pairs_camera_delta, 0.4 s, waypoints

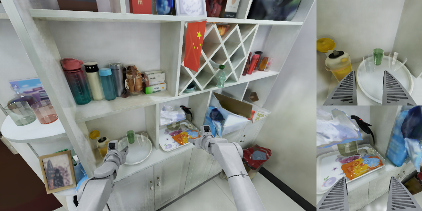R 266 232 869, 3 16 99, 100 -1 -3, 119. L -239 270 800, -13 1 99, 99 -7 13, 80. Base. Camera 788, 0 -86 -51

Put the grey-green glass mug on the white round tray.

L: position x=-5 y=+28 z=-135 rotation rx=-0.6 ry=+8.3 rz=+4.9 grip=+2 | base forward=+0 left=+0 turn_left=+0.0
